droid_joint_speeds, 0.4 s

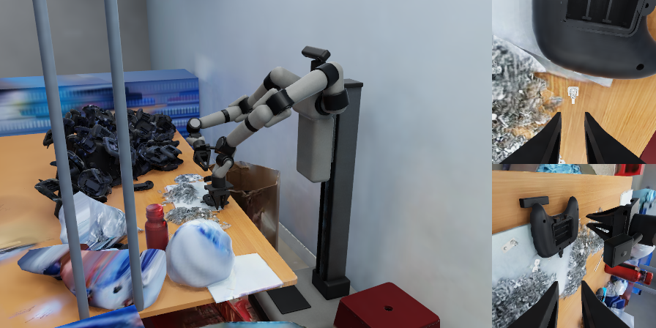R joints -26 45 -24 -83 -86 -77 15, 426 -156 120, 1 83 -56, 0 56 83, 19. L joints -76 10 -104 -68 49 41 -30, 435 63 31, -1 1 -100, -99 -13 1, 20. Camera 933 1689 832, -33 -88 -34, -94 35 0

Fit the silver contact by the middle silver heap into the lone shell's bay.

[0.08, -0.03, 0.13, -0.04, 0.02, -0.07, -0.09, 0.78, 0.00, -0.01, 0.00, 0.01, 0.00, 0.00, 0.00, 0.77]
